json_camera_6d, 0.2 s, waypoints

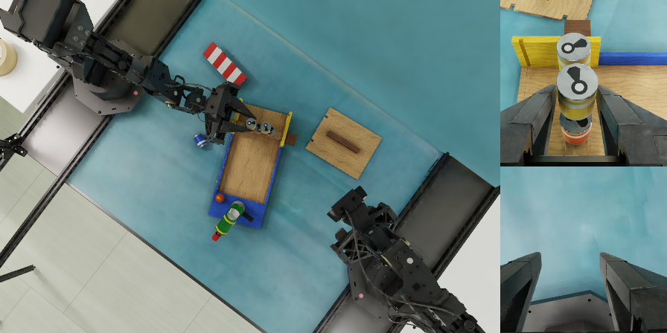R 238 139 894, -14 -10 99, 76 -65 4, 40. L 0 -109 959, 86 27 43, -27 96 -7, 24. Camera 1068, 0 -6 -100
{"right": {"position": [0.238, 0.139, 0.894], "rotation": [-0.633, -0.756, -0.164, 0.762, -0.647, 0.043], "gripper": 0.040}, "left": {"position": [0.000, -0.109, 0.959], "rotation": [0.428, 0.060, -0.902, -0.273, 0.960, -0.066], "gripper": 0.024}}

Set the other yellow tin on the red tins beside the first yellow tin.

{"right": {"position": [0.238, 0.139, 0.894], "rotation": [-0.634, -0.755, -0.165, 0.761, -0.648, 0.043], "gripper": 0.040}, "left": {"position": [0.002, -0.110, 0.959], "rotation": [0.426, 0.053, -0.903, -0.266, 0.962, -0.069], "gripper": 0.000}}
